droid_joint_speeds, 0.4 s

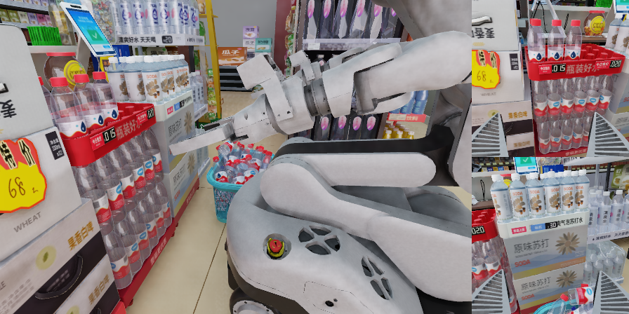R joints -126 1 9 -161 13 -17 0, 342 -279 616, 93 -5 -37, -8 -99 -8, 119. L joints 128 -4 -8 -163 -5 18 -7, 337 253 613, 92 -2 -38, -2 -100 1, 119. Camera 88 673 782, 32 -86 -40, -94 -35 0

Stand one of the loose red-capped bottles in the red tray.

[0.27, -0.17, 0.00, 0.20, 0.84, -0.14, -0.71, 0.01, 0.00, 0.00, 0.00, 0.00, 0.00, 0.00, 0.00, 0.01]
